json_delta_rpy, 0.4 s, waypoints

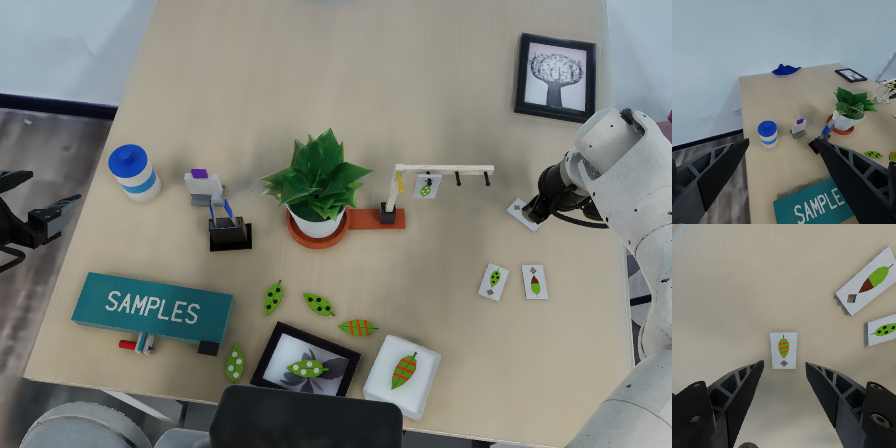R 555 -315 53, 14 15 -98, -79 61 -2, 50. L 356 415 285, 77 -29 -57, -34 -94 1, 80. Camera 20 -25 988, 43 6 -90, 13 -99 0

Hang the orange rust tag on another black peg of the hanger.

{"right": {"position": {"x": 0.1, "y": -0.2, "z": -40.1}, "rotation": {"roll": -0.4, "pitch": 1.8, "yaw": 0.9}}}
